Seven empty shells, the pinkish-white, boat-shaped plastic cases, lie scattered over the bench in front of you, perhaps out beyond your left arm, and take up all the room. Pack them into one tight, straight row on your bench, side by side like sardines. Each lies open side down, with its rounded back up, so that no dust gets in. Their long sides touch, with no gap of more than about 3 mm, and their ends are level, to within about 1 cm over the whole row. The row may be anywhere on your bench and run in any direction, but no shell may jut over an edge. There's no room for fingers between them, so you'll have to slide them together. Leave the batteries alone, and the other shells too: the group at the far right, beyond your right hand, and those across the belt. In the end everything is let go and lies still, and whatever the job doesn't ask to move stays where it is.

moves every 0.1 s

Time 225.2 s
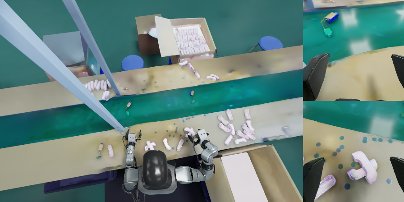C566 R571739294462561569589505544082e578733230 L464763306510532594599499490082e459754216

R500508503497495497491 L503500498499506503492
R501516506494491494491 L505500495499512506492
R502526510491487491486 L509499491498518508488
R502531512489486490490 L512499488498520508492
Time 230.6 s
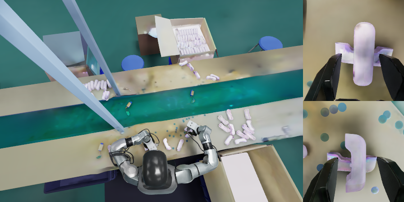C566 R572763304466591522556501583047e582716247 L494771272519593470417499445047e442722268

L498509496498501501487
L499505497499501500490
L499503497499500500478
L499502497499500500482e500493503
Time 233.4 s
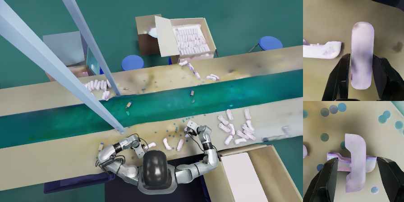C566 R572763304466591522556501583047e582716247 L475767262518593467414498448026e428710255

hold
hold
R500510501 L500510502
R500520501501499502500 L501519502501500499490
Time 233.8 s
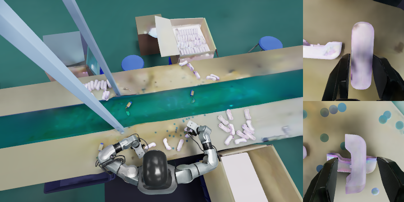C566 R571765304465591522556502583047e582717247 L475769262519593467414499448026e428711255

R500526501 L500525502
R502527500 L499523501
R502520499500500499492 L499516501
R502513499500500499492 L499511501
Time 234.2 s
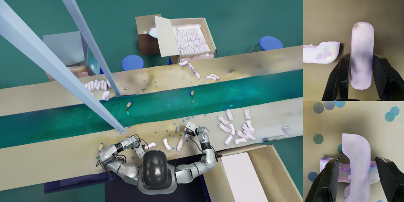C566 R571772305463590523556502583042e580721248 L475776263519593468415500448026e429714256

R501507499500500499487 L499506501
R500505498499500499491 L499504500
R500503498499500499478 L500503499
R500503498499500500481 L500503499
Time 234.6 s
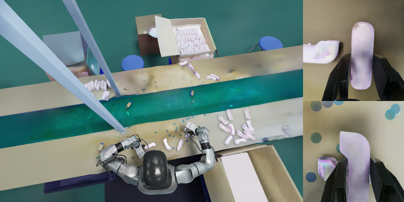C566 R571773305464590523556501583023e580721248 L475777263519593469414500448026e429715256

R500502499500499500490 L500502499500500501514
R500502499500499500491 L500501499500500501507
R498489498502498499491 L500497499500500500505
R497477498504498499491 L500494499
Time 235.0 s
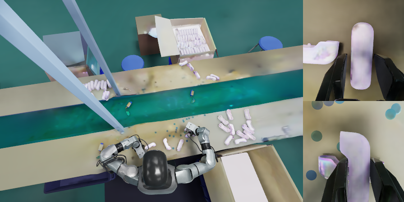C566 R572773305464591523555501583023e580721247 L475777263519593469415500448034e430715256

R484476499509494500490 L500482501499497501500
R471482501515491501490 L502471502498494501500
R461488500516491501490 L506473505497488501500
R457488501516491500490 L509481506496485501500
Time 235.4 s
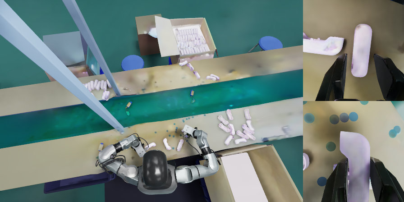C566 R565768302463588531548489587023e583719241 L475770264519593469418498443034e429711255

R460490501514493500490 L509488508496484502500
R460493498512493501490 L511493512496484502505
R459494497512493500490 L513497516495483502505
R462495497512493500490 L513498518496484502500
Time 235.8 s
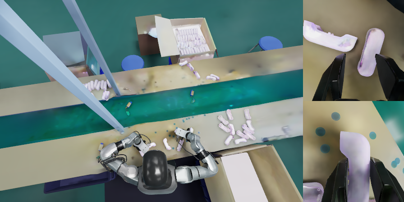C566 R548764302458581542540474588023e582722239 L480767268524592468431492428038e431711259

R462498495511493498490e494516499 L512492519496483503505
R461498495512493498490 L513486519497483503505
R463498495511493498490 L512484518497483502500
R463498495512492498490 L511484516496482502505
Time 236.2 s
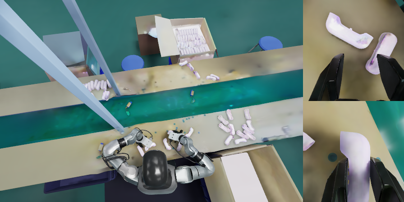C566 R535763300456574550532462586023e580728239 L485763274527591469447487416044e435711263

R460498495513492499490 L511483516495481502505
R465499494511493499490 L510484514496484502500
R466497494512492498490 L510484514496482502505
R463496493514491498490 L510483515495479503505
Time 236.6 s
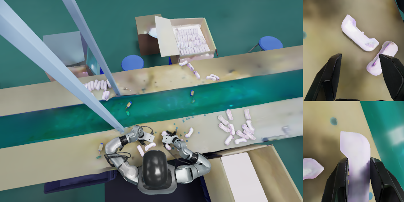C566 R523762299452567557524448582023e576732242 L489758279531590470465481408050e438710267

R461495493516489499490 L511483516495476503500
R463495492516489499490 L510484515495475503500
R468494493517488498490 L509486513495475503500
R468493493517488499490 L509486512495475503500
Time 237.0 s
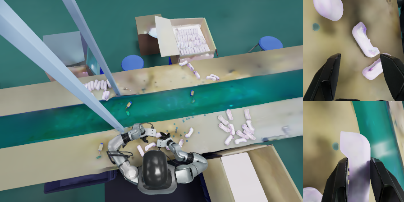C566 R511760297445555563514432572023e573735246 L492754284535590473493474404051e442708270

R472494493517488499490 L507487511495475502500
R474495494517488499490 L506488511495476502500
R483497495511492500490e496506497 L504491508497484501500
R484496495511492500490e497506496 L504491507497484502500
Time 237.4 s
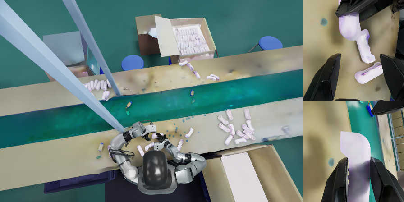C566 R504758295439545565506421561023e572736247 L494752287538589477517468407051e445708272

R484495495512491500490 L504491507497483502500
R486495496511492500490 L505492505497485501500e506494503
R486496495510492500490 L503493505498488501500e503493502
R488497495510492500490 L503493503498490500500
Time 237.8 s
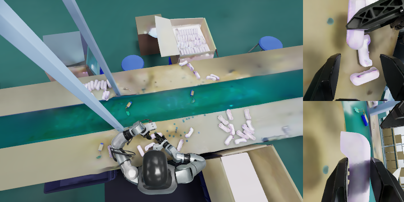C566 R501757295434537566501413550023e571737246 L495750289540590481533467412051e447707273

R487496495511492500490 L503495502497491501500
R490497495508494501490 L503495502498494500500
R490497495507494501490 L502496501499496499500
R489497495507494501490 L502496502
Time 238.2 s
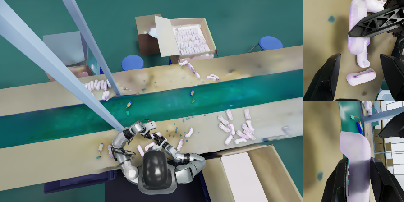C566 R499757294430531565498409541023e571736247 L495750289540590481539465415051e448707274

R489497495507494500490 L502496501e498489499
R492498495504496500490 L501497502e498490499
R494498495502497501490 L501497500
R495498496
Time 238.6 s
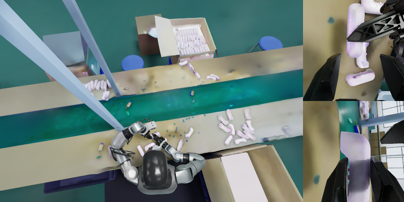C566 R497756294429528564496407537023e571737247 L496749289541589481539464415051e448705274

R495498496 L501498501
R495498496
R495497496
R496498497
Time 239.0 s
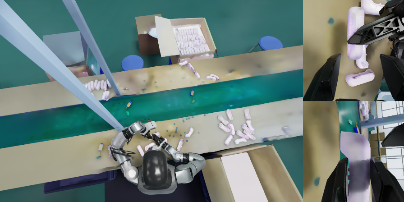C566 R497756293428528564496407536023e570737247 L496749290541589482539464415051e448705274

R498498498
R499499499
hold
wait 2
L500504501494500498500
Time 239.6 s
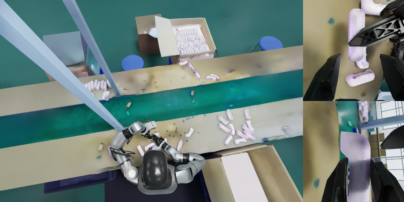C566 R496756293427527563497407536023e570737247 L496749289542589480539463416051e448705274

L500509503488500495500
L499515503488499495500
L499519499490500495500
L501521493494500497500
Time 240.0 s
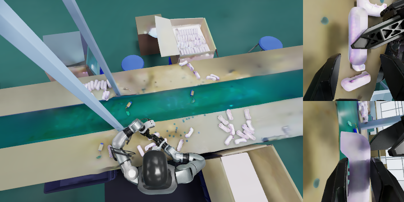C566 R496756293427527563497407536023e570737247 L496753290548582470537450422051e448707274

L501522490
L502515491499501500492e497505499
L504507493500501499492e498499499
L501504496500501500488
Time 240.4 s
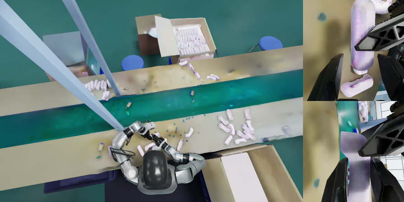C566 R496756293427527563497407536023e570737247 L496758288548582469537449422043e447709273

L501503496499501500491
L501502497499501500478
L501500498499500500481
L501499498499500499490
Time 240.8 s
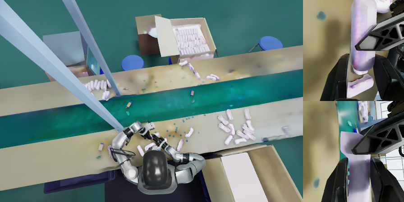C566 R496756293427527563497407536023e571737247 L496759287548582469537449422028e447709273

L501499498499501499490
R500500500499500500514 L501499499499501499490
R500500499499500500511
R502498495499500500518
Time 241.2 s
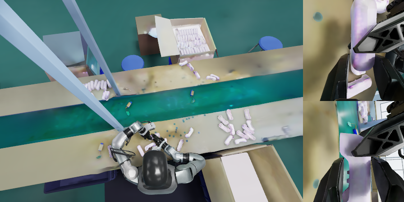C566 R496755293427527563497407536035e571736247 L497758287549581467536447423028e447709273

R504498491500500500512
R509493480500500500509
R512488470
R510491476500496495500 L495502497503506499490
